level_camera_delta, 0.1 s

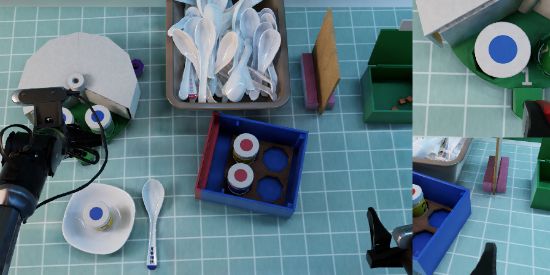R 292 843 176, -17 47 87, 98 0 20, 70. L -243 921 326, -3 90 43, 100 0 7, 17. Camera 1034, 0 94 33, 100 0 0

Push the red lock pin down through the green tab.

R500500500500500500501 L506527487501500500483
